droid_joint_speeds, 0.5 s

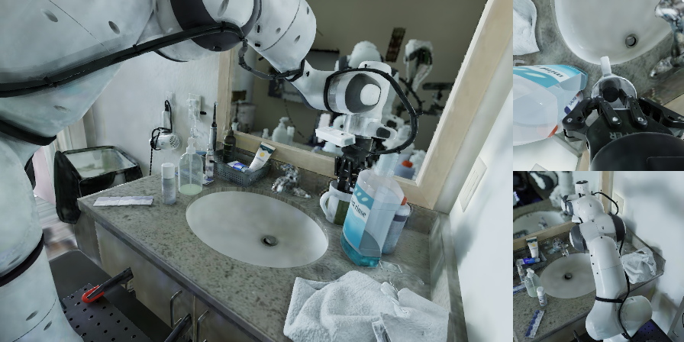R joints -12 41 -14 -75 5 112 19, 664 -278 97, -9 -4 -100, 70 71 -9, 42. Camera -35 -369 403, 80 45 -39, 53 -84 11

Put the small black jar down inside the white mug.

[0.00, 0.01, 0.00, 0.02, 0.00, -0.01, 0.00, 0.37]
